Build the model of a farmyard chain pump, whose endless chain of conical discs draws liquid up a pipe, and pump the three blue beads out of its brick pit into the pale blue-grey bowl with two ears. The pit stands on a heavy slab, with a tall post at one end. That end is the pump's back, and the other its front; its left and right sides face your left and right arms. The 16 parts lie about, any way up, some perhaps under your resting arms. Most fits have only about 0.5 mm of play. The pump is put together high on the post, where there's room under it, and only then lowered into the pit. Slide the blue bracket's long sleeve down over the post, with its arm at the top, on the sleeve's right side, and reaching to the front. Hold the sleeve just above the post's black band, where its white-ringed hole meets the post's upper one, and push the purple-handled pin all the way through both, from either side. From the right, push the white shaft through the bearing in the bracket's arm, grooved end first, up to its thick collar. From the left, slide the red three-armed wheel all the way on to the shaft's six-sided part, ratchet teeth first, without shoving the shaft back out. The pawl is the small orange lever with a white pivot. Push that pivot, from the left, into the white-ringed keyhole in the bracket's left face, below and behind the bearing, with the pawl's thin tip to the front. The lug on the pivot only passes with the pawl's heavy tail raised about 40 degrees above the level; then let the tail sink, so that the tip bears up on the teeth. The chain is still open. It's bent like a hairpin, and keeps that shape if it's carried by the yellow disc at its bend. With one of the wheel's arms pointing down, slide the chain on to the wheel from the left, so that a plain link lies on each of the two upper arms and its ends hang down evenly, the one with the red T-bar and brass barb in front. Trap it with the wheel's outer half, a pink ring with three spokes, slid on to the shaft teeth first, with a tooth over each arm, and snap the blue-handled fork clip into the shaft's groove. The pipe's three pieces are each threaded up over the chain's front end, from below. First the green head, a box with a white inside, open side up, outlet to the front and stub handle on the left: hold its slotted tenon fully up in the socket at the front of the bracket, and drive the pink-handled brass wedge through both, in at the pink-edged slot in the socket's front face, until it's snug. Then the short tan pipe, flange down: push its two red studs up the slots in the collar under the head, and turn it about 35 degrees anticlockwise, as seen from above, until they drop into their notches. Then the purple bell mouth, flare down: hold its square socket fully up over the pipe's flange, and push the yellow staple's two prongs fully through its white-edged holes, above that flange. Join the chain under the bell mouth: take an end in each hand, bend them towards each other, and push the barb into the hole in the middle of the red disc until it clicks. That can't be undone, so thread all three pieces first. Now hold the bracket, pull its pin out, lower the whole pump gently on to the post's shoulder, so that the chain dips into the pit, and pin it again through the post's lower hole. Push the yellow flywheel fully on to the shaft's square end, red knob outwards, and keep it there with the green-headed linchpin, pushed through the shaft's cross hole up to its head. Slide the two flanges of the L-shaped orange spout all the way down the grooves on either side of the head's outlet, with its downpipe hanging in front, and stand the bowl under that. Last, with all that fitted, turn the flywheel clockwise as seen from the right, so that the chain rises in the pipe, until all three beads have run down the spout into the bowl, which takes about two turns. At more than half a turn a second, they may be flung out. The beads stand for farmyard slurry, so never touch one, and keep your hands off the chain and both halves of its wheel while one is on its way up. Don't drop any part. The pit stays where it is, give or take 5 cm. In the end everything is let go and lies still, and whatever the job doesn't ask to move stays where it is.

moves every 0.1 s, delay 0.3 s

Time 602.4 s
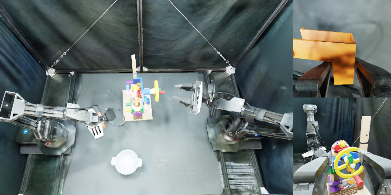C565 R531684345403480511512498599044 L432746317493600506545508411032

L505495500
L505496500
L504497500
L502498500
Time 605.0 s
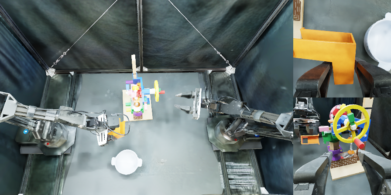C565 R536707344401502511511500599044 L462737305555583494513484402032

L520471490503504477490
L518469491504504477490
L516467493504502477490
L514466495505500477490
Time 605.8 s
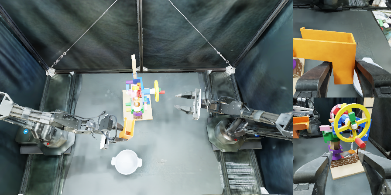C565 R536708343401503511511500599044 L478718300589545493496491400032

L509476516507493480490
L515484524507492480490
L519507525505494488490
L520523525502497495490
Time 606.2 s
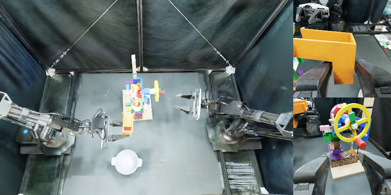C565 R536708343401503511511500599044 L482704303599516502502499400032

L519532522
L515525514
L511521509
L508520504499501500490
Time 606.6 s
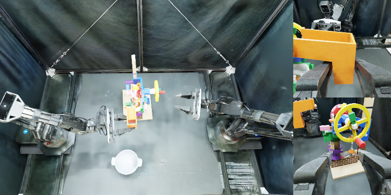C565 R536708343401503511511500599044 L489705311600502509509503400032

L506520504
L505517504
L503511503
L501510502499501500490
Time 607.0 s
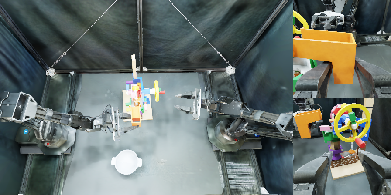C565 R536708343401503511511500599044 L492712315600503508508503400032

L501509500
L500511500
L500511500
L499512500
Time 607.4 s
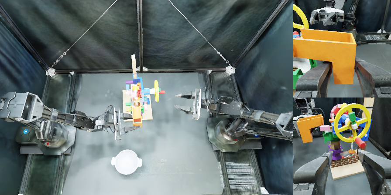C565 R536708343401503511511500599044 L493716316600503508508502400032

L498512501
L498508500
L498507500
L497506501
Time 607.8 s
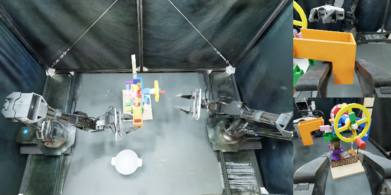C565 R536708343401503511511500599044 L494719316600502507507502400032

L497506500
L497506500
L497506501
L497505500
L498503500
hold
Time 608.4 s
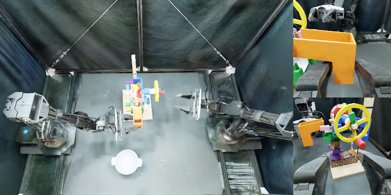C565 R536708343401503511511500599044 L494720316600502507507502400032

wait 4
L501502500
L502504500500499500490
L502504500
L502504499
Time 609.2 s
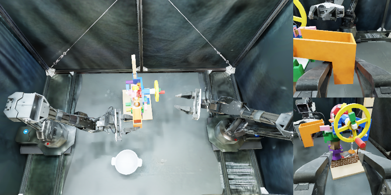C565 R536708343401503511511500599044 L493721316600503507507502400032

L502502499
L502502498
L502502498
L502502498
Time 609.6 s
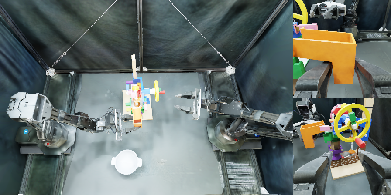C565 R536708343401503511511500599044 L493722317600502509509502400032

L501501498
L501502498
L501501498
L501502499
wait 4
L500502500500500501505
L500504500
L500504499
L499505499
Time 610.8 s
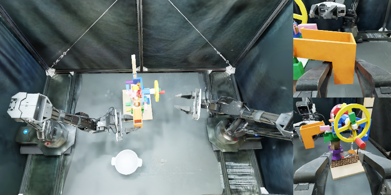C565 R536708343401503511511500599044 L494722317600502509509502400032

L499505500
L499507499
L499510499
L498512499
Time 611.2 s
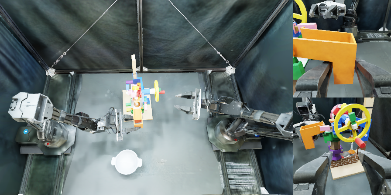C565 R536708343401503511511500599044 L494723317600502509509502400032

L498511499
L498507500
L498505501
L498505500
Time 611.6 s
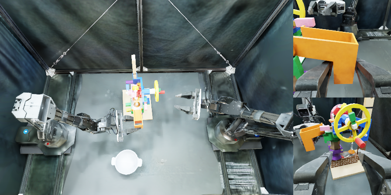C565 R536708343401503511511500599044 L494726316600503509509502400032

L498505500
L498506500
L498506500
L498507500
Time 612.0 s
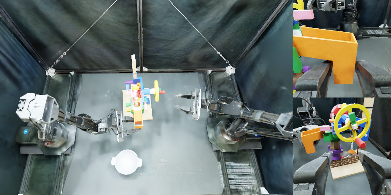C565 R536708343401503511511500599044 L494728316600504509509502400032

L498508500
L498509500
L497510500
L500500500500500500500
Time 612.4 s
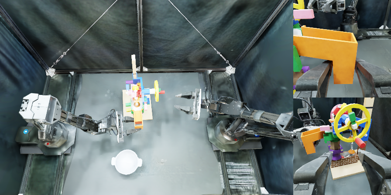C565 R536708343401503511511500599044 L494729316600501509509502400032

L500500500
L500500500
L499500500
hold
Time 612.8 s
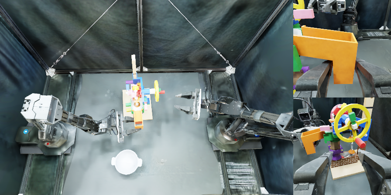C565 R536708343401503511511500599044 L495729317600500509509502400032

L497500500500500502500
L496500499500501503500
L495503500
L496505500
L496506500
L496508500
L497507500
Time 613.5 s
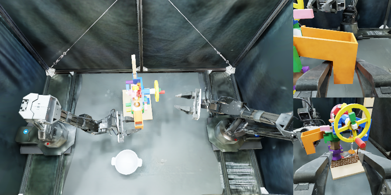C565 R536708343401503511511500599044 L495729316600502509509502400032

L496509500
L496509499
L496508500
L496508500
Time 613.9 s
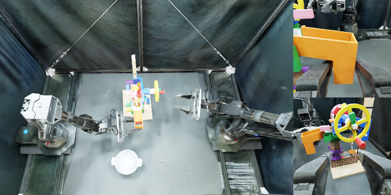C565 R536708343401503511511500599044 L495729317600500509509502400032

L496509500500500503500
L496508500
L496509500500500503500
L496509499500500503500
L496509500500500503500
L496509500500500503500
L496508499
L496509499500500503500
L496506500500500503500
L497504499500501503500
L497505500500500503500
L497507500
L497507500
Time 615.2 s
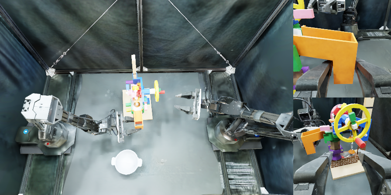C565 R536708343401503511511500599044 L495729317600500509509502400032

L497509500
L497509499
L497508500
L497507500
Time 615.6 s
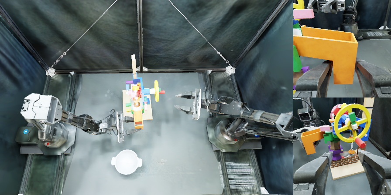C565 R536708343401503511511500599044 L495729317600500509509502400032

L497507500
L497508500
L497508500
L497508500
L497507500
L497507499
L497508500
L497505500
L497503500
L497505500
L497507499
L497508500
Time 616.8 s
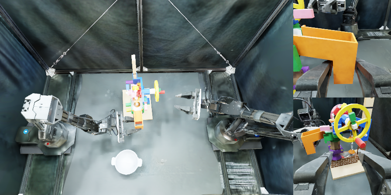C565 R536708343401503511511500599044 L495729317600500509509502400032

L497509500
L497509500
L497508500
L497508499
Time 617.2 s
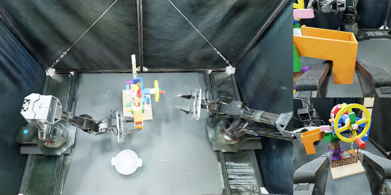C565 R536708343401503511511500599044 L495729317600500509509502400032

L497508500
L497508500
L497507500
L497507500
L497508500
L497505500
L498503500
L498504500
L497506500
L497509499
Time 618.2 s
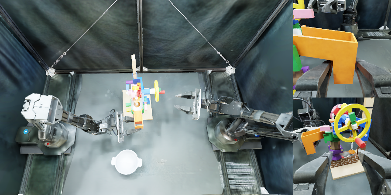C565 R536708343401503511511500599044 L495729317600500509509502400032

L497510500
L497509500
L497508500
L497508500
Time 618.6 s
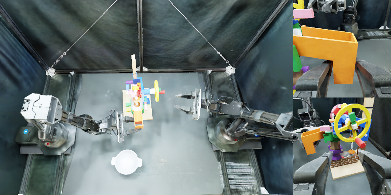C565 R536708343401503511511500599044 L495729317600500509509502400032

L497508500
L497507500
L497508500
L497508499
L497508500
L497508499
L497508500
L497508500
L497505500
L498502500
L498504500
L498506501
L498508500
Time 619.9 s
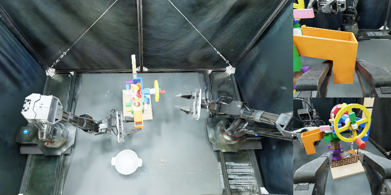C565 R536708343401503511511500599044 L495729317600500509509502400032

L497509501
L497508501
L497508501
L497508500
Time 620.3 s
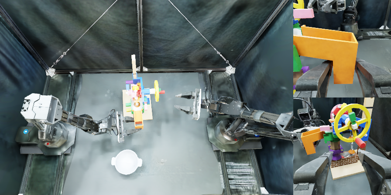C565 R536708343401503511511500599044 L495729317600501509509502400032

L497508500
L497508500
L497508500
L497507500
L497508500
L497505500
L497502500
L497505501
L497507500
L498507500
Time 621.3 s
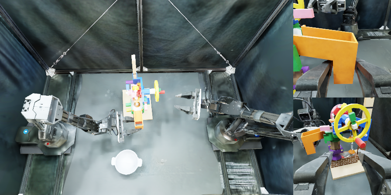C565 R536708343401503511511500599044 L495729317600500509509502400032

L498509501
L498508501
L497508501
L497508500
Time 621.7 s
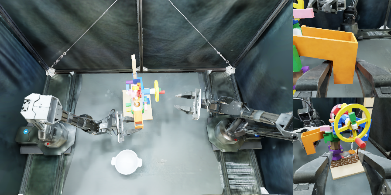C565 R536708343401503511511500599044 L495729317600501509509502400032

L497508500
L497508501
L498507501
L497508501
L497508501
L497508501
L497505501
L497502500
L498504500
L498506501
L497508501
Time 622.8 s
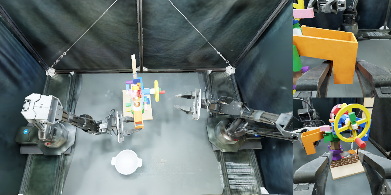C565 R536708343401503511511500599044 L495729317600500509509502400032

L497509500
L497509501
L497508501
L497508501
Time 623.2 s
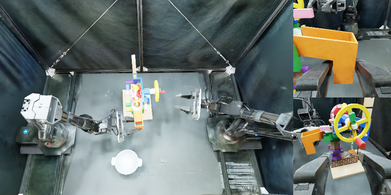C565 R536708343401503511511500599044 L495729317600501509509502400032

L497508501
L497508501
L497508500
L497508501
L497508501
L497508500
L497508500
L497508501
L497507500
L497506500499500503500
L497504499
L498502499499501502500
L497501498
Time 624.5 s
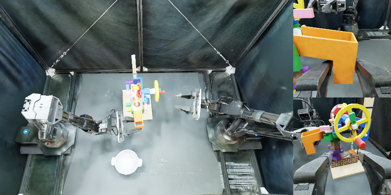C565 R536708343401503511511500599044 L495729317600500509509502400032

L497500499498500501500
L498498499
L498497498
L497496497
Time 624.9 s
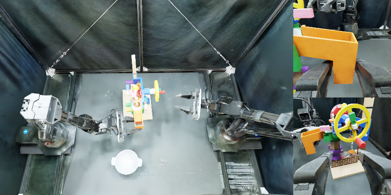C565 R536708343401503511511500599044 L495729317600501509509502400032

L497495497498501500500
L498495498
L498495499
L498493499
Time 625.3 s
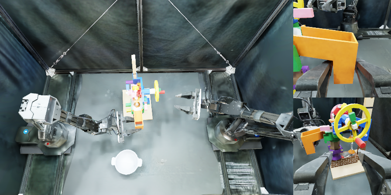C565 R536708343401503511511500599044 L495729316600503509509500400032

L498492499
L498492499501501497500
L499492499
L498492499
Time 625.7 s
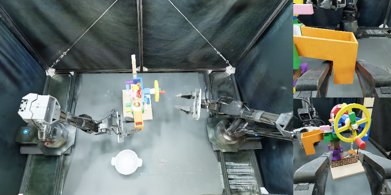C565 R536708343401503511511500599044 L495730316600504509509499400032

L499493500
L500495500
L500496500
L500498500
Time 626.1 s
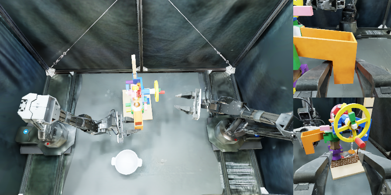C565 R536708343401503511511500599044 L494729316600503508508499400032

hold
hold
hold
hold
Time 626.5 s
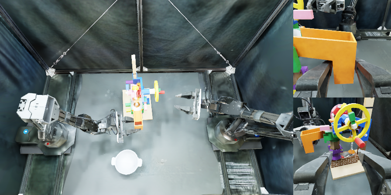C565 R536708343401503511511500599044 L494728316600502508508499400032

L501501501500499501490
L501502500499498502490
L501503500
L501504500
L501504499
L501506500
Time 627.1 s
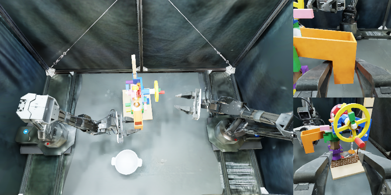C565 R536708343401503511511500599044 L494728316600503509509499400032

L501507500
L501509500
L501510500
L501511500
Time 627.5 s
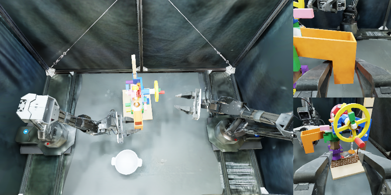C565 R536708343401503511511500599044 L494728316600502509509499400032

L501510501
L500509501
L500508500
L501507500
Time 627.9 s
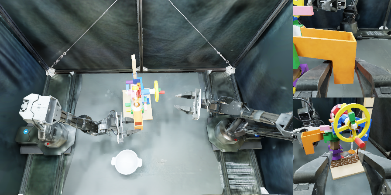C565 R536708343401503511511500599044 L494729316600502509509499400032

L501506501
L501506500
L501506500
L501506500
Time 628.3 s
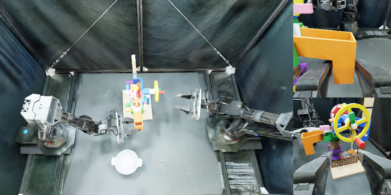C565 R536708343401503511511500599044 L494730316600502510510499400032

L501505501
L500504500
L499504500
L500500500500500500490
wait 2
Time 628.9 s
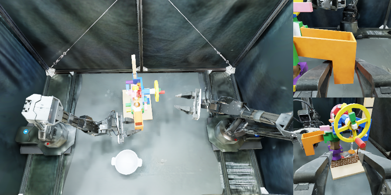C565 R536708343401503511511500599044 L494731316600502510510499400032

hold
L500499501500500500514
L500500501500500500509
L501499500500500500505
hold
L492498499
